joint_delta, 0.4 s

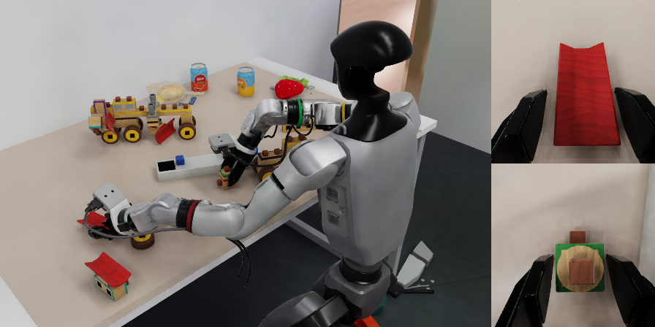R joints -82 -6 56 38 35 60 33, 333 94 25, 17 47 -87, 95 -33 1, 46. L joints -30 48 18 39 -26 31 -17, 366 426 25, 82 27 -51, 31 -95 0, 58. Camera -525 738 754, 65 -54 -54, -64 -77 -1

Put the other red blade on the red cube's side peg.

R500501501502500497503472 L501497499498501495502471
